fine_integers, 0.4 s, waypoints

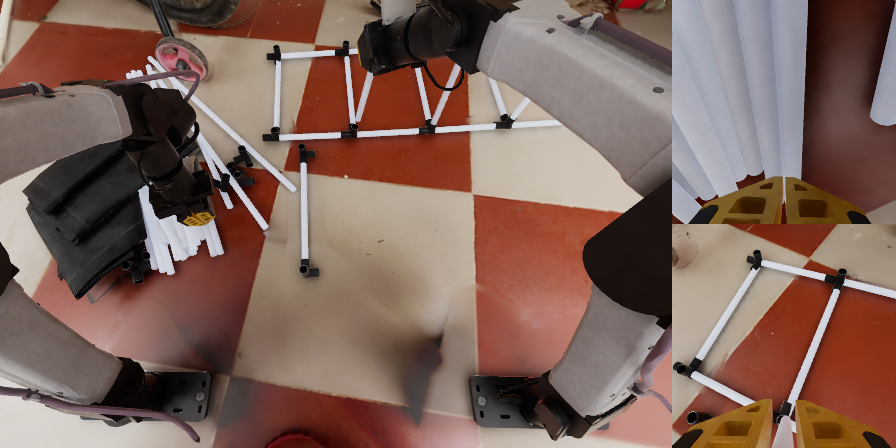R 533 -51 211, 66 41 -63, 46 -88 -9, 10. L 300 264 41, -21 -7 -97, 40 -92 -2, 0. Camera 71 -4 558, 39 2 -92, 1 -100 -2
53273,-5082,21142,-25427,-5654,-11651,1039,29978,26383,4078,30292,6315,-3524,0

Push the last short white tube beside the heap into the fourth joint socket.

53046,-4635,21138,-25388,-5738,-11635,0,30027,26342,2784,30271,6317,-3459,0
